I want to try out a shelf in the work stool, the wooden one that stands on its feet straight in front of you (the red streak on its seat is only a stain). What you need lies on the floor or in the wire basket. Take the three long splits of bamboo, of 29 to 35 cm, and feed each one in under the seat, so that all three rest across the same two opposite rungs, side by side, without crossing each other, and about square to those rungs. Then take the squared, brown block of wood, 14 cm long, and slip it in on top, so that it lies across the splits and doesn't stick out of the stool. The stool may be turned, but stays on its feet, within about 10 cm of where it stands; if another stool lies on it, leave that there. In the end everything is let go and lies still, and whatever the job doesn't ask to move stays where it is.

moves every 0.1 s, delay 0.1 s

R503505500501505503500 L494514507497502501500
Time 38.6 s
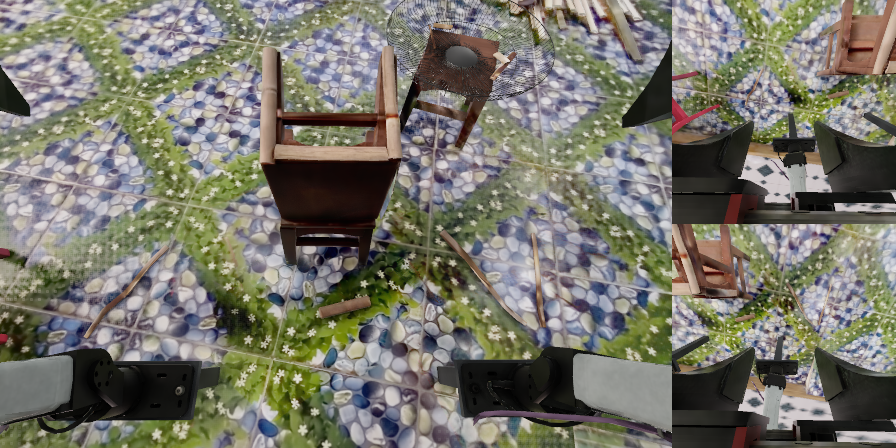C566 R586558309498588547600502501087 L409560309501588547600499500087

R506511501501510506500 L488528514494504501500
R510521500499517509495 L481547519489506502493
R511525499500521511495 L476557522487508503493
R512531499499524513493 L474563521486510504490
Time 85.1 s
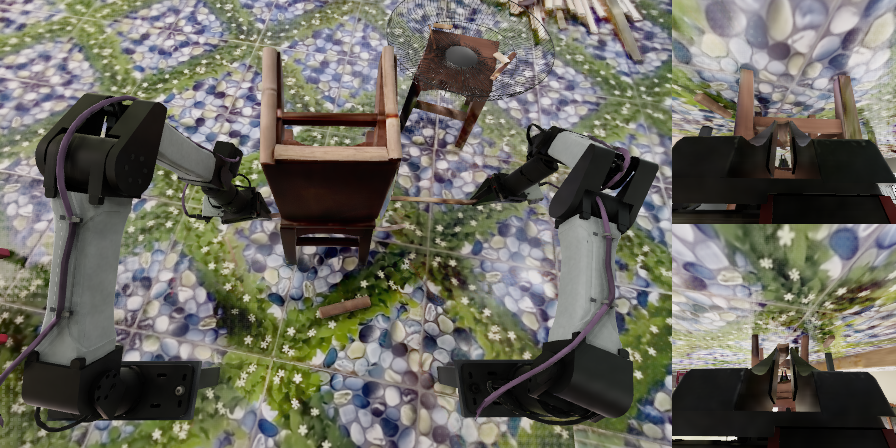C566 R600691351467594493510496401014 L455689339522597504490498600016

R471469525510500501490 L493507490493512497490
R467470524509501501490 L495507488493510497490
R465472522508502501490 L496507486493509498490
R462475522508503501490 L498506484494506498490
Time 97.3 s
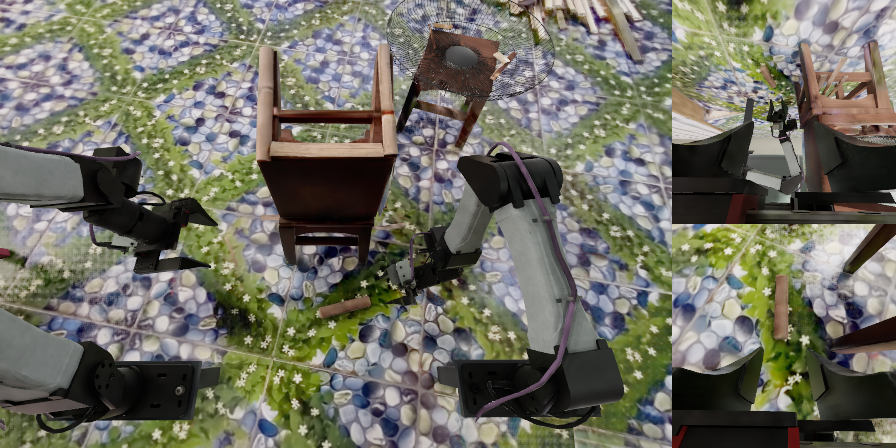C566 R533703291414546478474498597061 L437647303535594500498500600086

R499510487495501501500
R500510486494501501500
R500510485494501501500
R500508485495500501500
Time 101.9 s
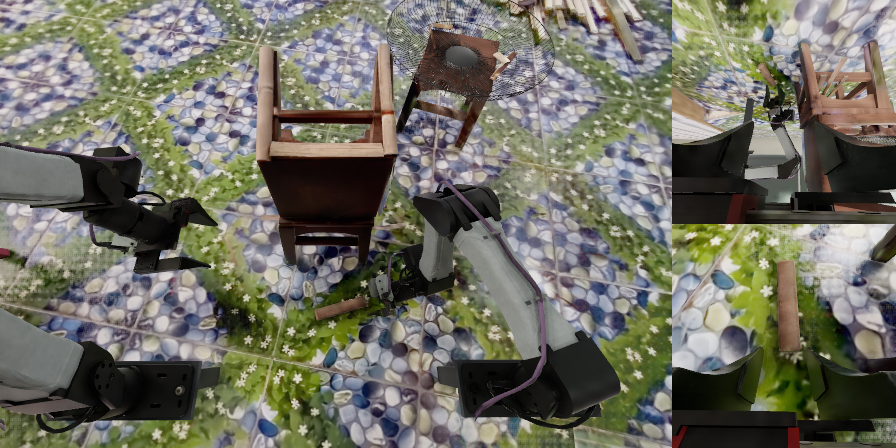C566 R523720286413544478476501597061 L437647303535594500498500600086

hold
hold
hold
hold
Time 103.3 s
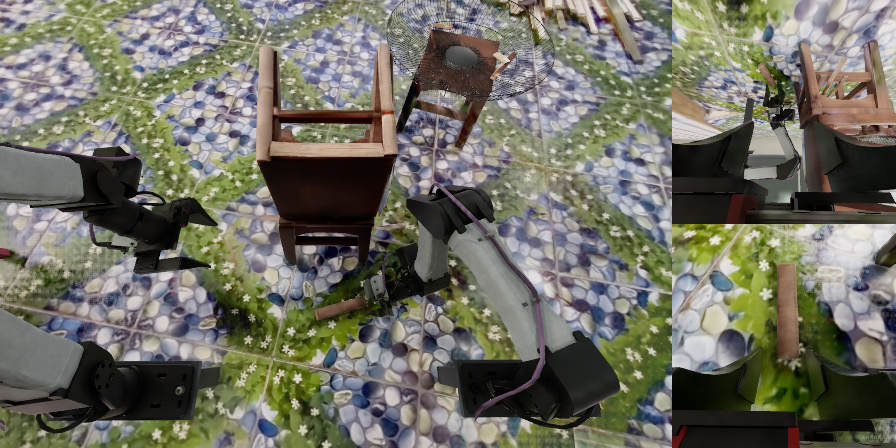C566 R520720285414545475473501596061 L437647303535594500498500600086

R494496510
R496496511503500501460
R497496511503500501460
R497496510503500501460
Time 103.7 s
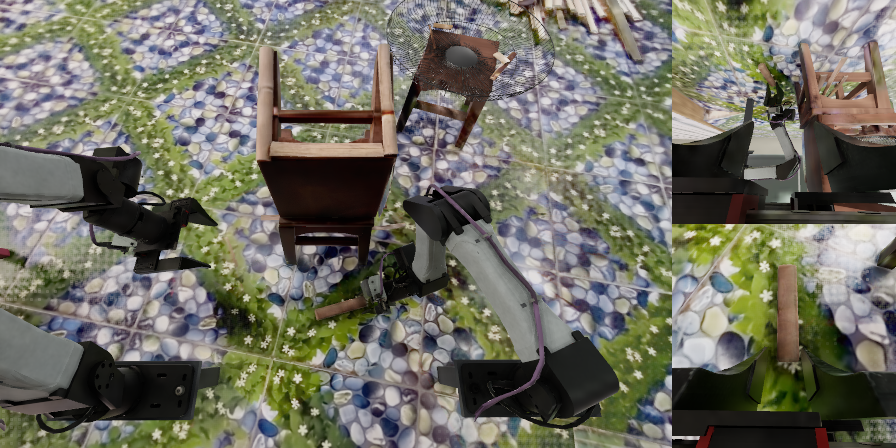C566 R519720285415546475473501596038 L437647303535594500498500600086

R497496509503500501472
R497496509503500501472
R497496509503500501472
R497496509
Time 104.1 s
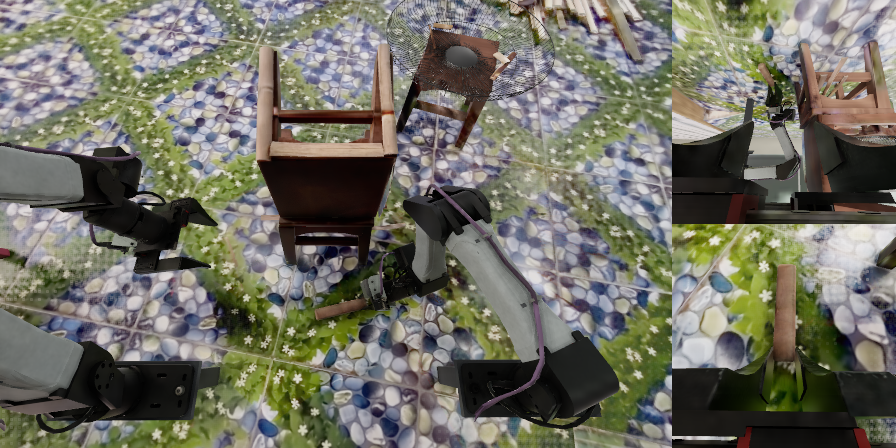C566 R519720285415546475473501596029 L437647303535594500498500600086

R497496509
R498496507
R498497504
hold
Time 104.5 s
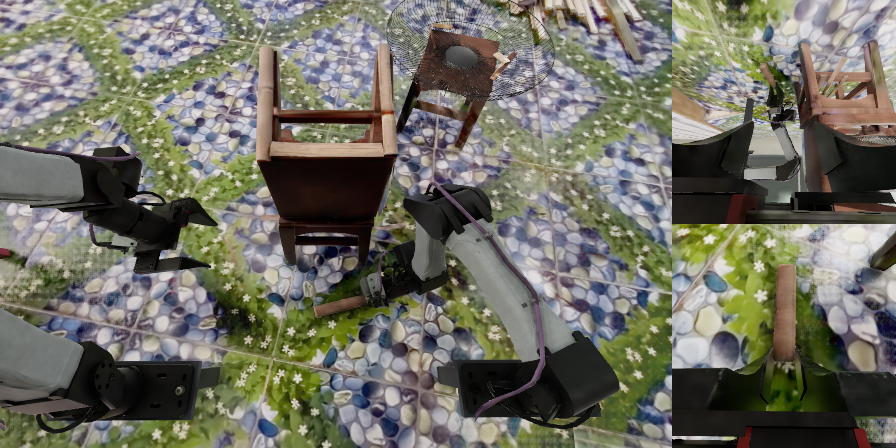C566 R518720288415547476473499596029 L437647303535594500498500600086

R500499498
R500488497499500503490
R501476496498500505490
R501465497499500505490
R502460497499500506490
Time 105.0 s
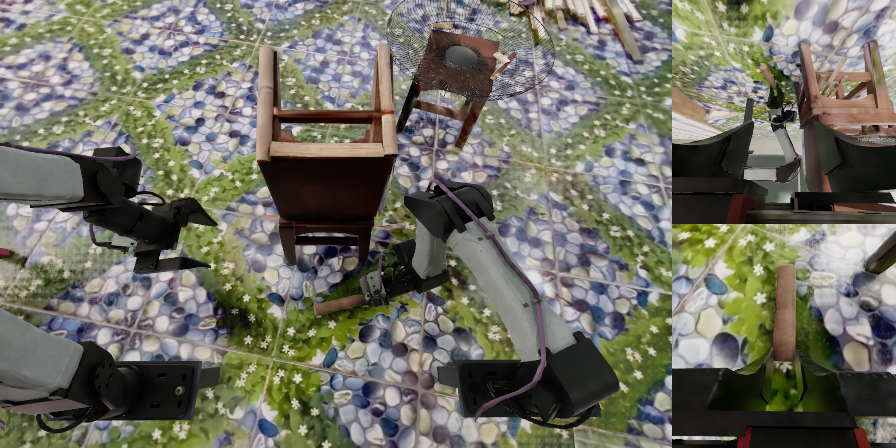C566 R518717288415546476473499596029 L437647303535594500498500600086

R500464495498502501490
R498470492496503496490
R494474490494508491490
R491479493493513487490
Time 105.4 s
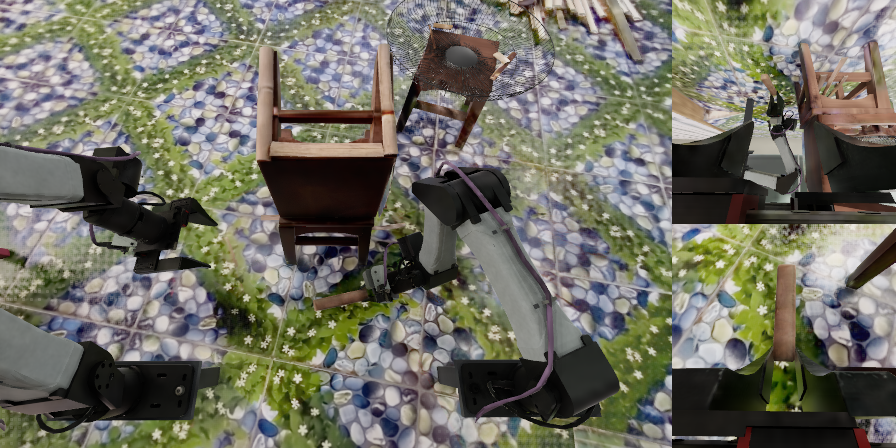C566 R518705289414547478475499597029 L437647303535594500498500600086

R487483496494519485490
R485485502494525483490
R483487507496529483490
R482486511498533484490
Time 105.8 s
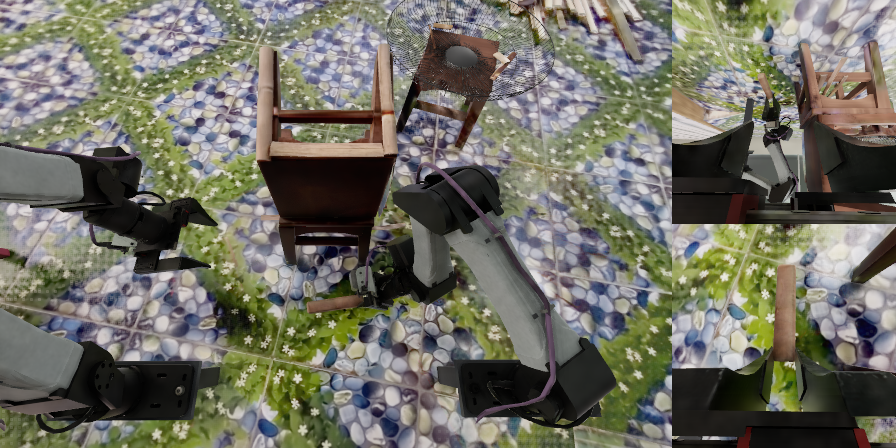C566 R514700284420559485487508599029 L437647303535594500498500600086

R482486513500535486490
R484487512501537487490
R487489509501539488490
R490490507502540488490
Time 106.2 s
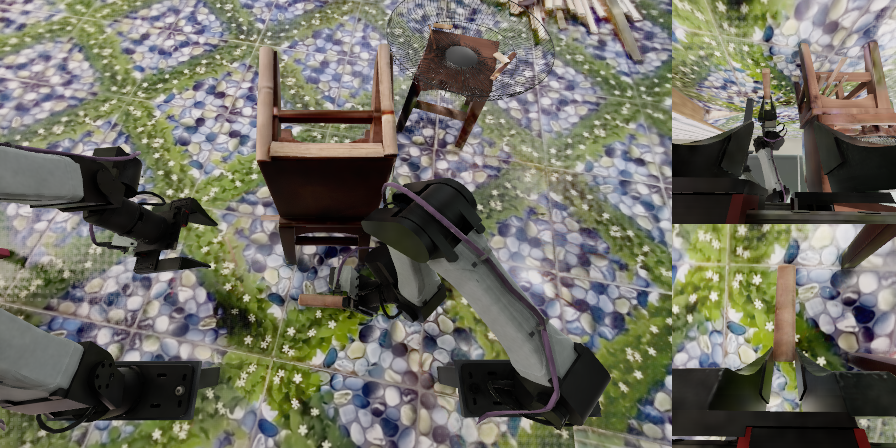C566 R508696283430571502513510599029 L437647303535594500498500600086

R494491505503541489490
R497491505505541489490
R493490507506542493490
R489488510508543496490
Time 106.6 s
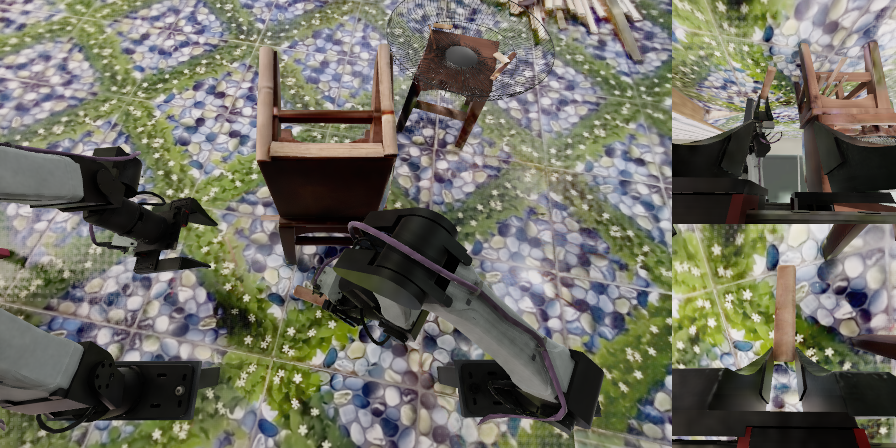C566 R502693280441577522541505591029 L437647303535594500498500600086

R493488508509543497490
R493487509511543499490
R496485508513542500490
R500485507515541501490
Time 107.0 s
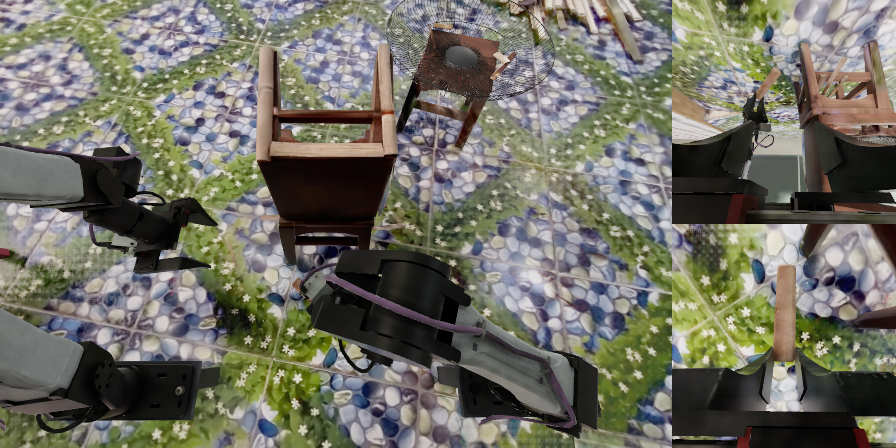C566 R496690277454577543567499574029 L437647303535594500498500600086

R504485507516541502490
R506483508518540503490
R512485509520539503490
R516486509522537503490
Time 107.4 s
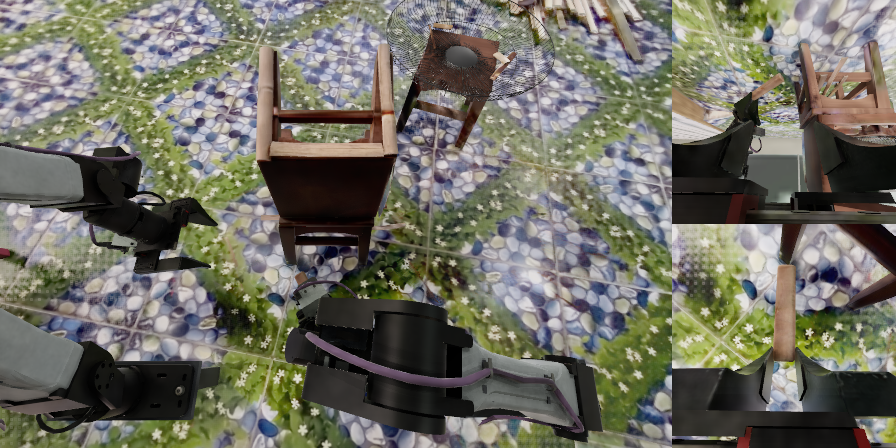C566 R492687274469572562586495550029 L437647303535594500498500600086

R522489510523534502490
R528492511524532501490
R530493514524528501490
R533494516524525500490
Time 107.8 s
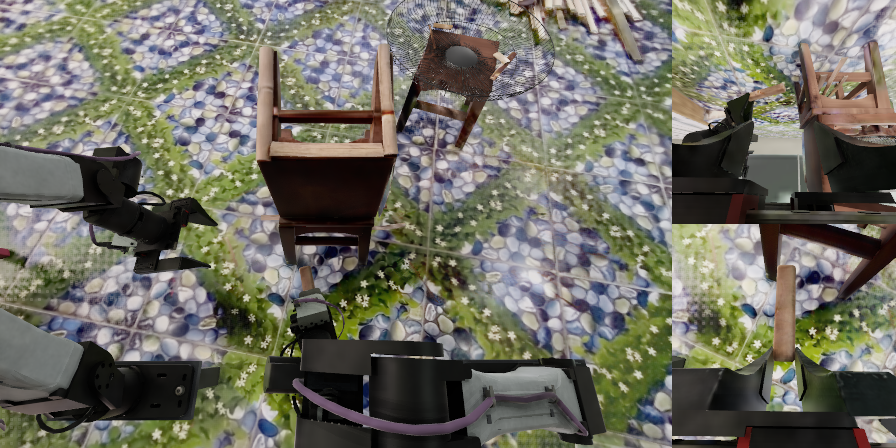C566 R489683272483561577597498523029 L437647303535594500498500600086

R537495525522521498490
R535494533520518497490
R533494537517511495490
R530495540514507493490
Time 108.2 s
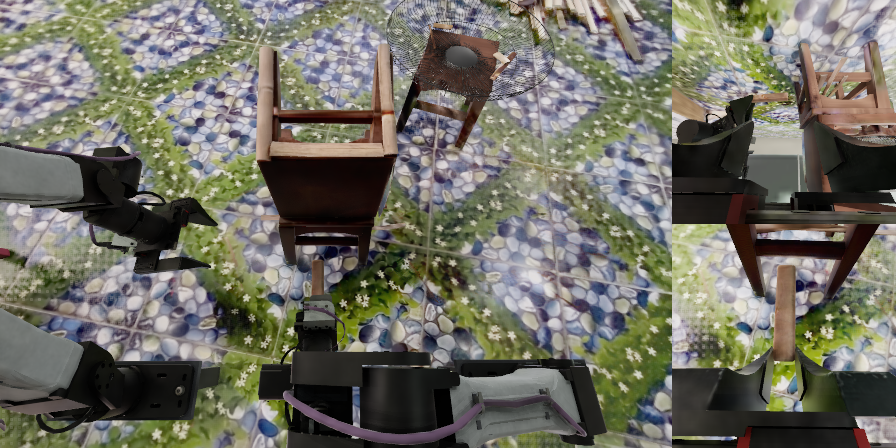C566 R492682275495552585600502504029 L437647303535594500498500600086

R520498532511503495490
R508501522508500497490
R503500513507499498490
R506500509507500497490
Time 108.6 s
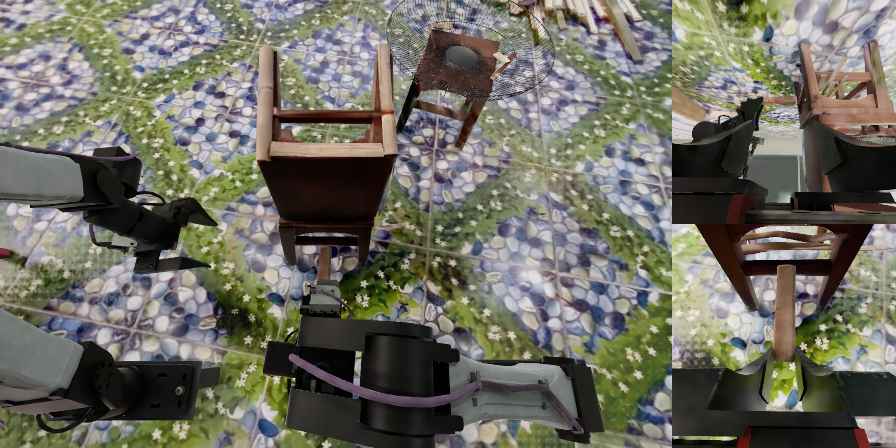C566 R494682283499550587600502500029 L437647303535594500498500600086

R510501507507500496490
R512502506507501496490
R513502506506501495490
R514502506506501495490
